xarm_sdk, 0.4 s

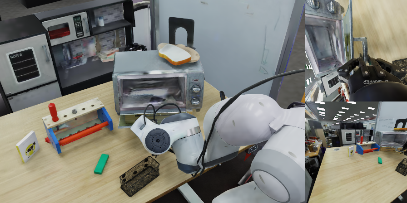R 453 -19 83, 57 -44 -69, -55 41 -72, 22. Camera -163 508 915, 59 -50 -63, -65 -76 0
arm.set_servo_cartesian([453.3, -19.4, 83.0, -133.8, -0.5, -127.4])
arm.set_gripper_position(209)

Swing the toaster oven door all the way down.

arm.set_servo_cartesian([445.2, -17.3, 73.5, -133.3, 0.3, -126.9])
arm.set_gripper_position(210)
